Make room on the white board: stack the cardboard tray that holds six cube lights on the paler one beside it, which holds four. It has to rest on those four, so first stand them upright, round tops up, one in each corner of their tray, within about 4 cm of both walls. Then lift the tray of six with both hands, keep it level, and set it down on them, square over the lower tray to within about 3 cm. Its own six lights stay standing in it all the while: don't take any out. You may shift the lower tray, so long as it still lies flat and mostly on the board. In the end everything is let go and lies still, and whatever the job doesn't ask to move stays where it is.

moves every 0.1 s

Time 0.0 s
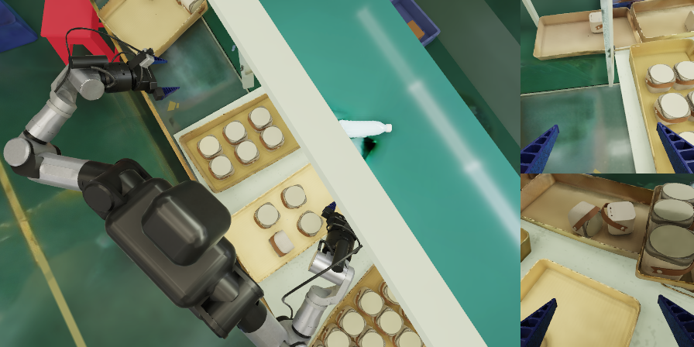C580 R580799272539558571587501452104e521771169 L427768381574557536543502410104e338735303

R490511496497500502500e496501498
R464536484489501506500e487503492
R435557470483503509500e477504485
R420556463482504510500e470503482
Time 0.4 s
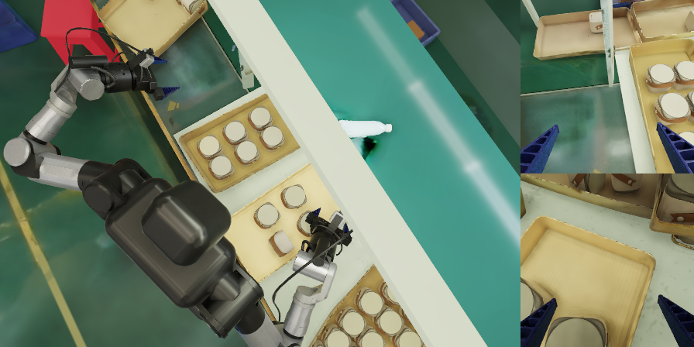C580 R563815263536573558585499447104e515772165 L427768381574557536543502410104e338735303

R427540465486505509500e472502484
R451520477492504506500e481500489
R479507491497501503500e492500496
R495501499
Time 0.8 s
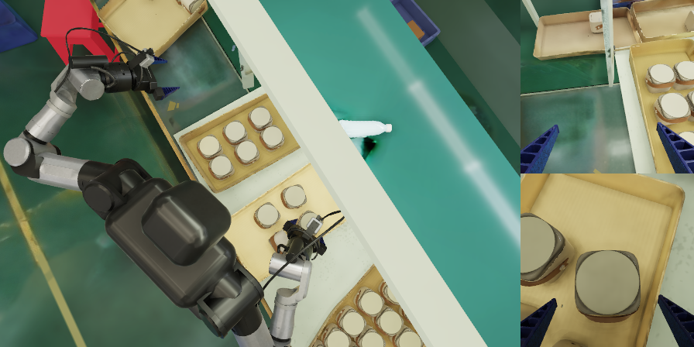C580 R546823255533581548583500444104e508773161 L427768381574557536543502410104e338735303

hold
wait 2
R504510504
R506518508500501499500
R505520508
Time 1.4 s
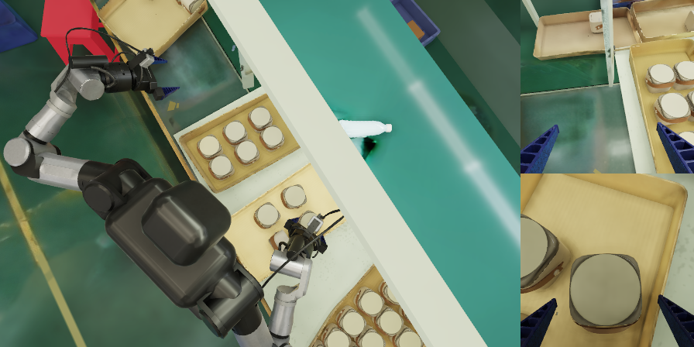C580 R548828256534581548582499443104e508775163 L427768381574557536543502410104e338735303

R501511505
R502509503
R503510505
R502510504
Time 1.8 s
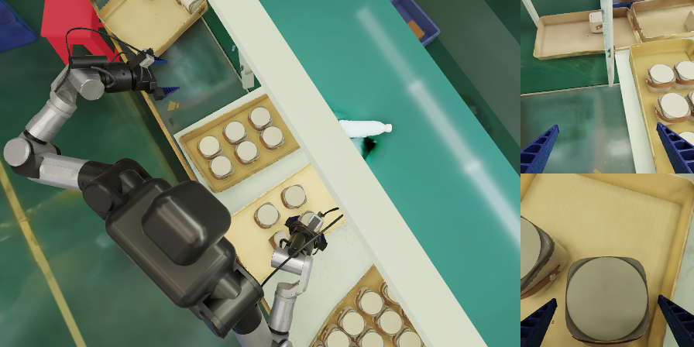C580 R549832258534581548582499443104e507777165 L427768381574557536543502410104e338735303

R502507504
R502507503500501500500
R502507503
R501507503
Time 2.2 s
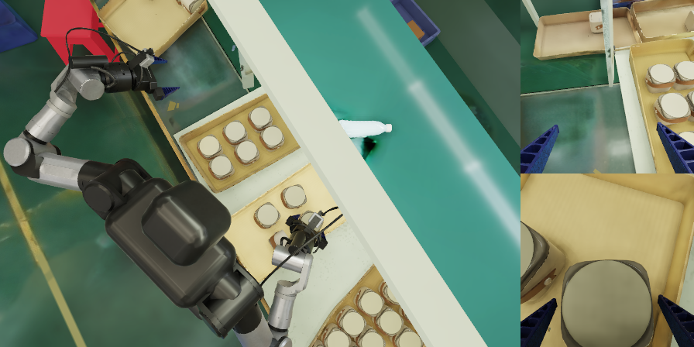C580 R550835259534581548582499442104e507778167 L427768381574557536543502410104e338735303

R501506503
R501504502
R500502501
hold
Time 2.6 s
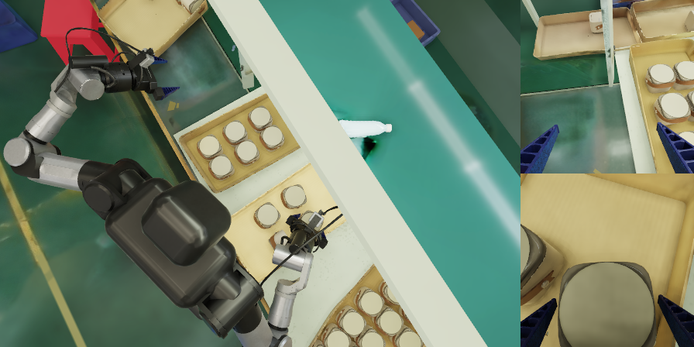C580 R550836260534581547582499442104e507778167 L427768381574557536543502410104e338735303

hold
hold
R500500501500500500460
R500500501500500500460
R500500500500500500460
